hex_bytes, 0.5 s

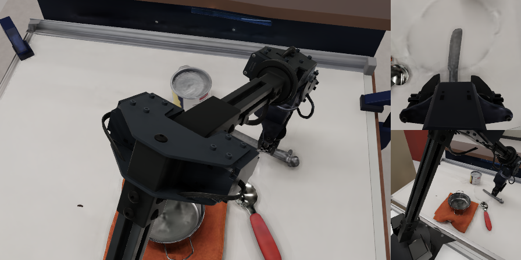R 115 557 372, -4 100 5, 44 -3 90, 43. Camera 596, 0 83 56, 100 0 0

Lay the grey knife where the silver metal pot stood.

8467D75F587B838801020
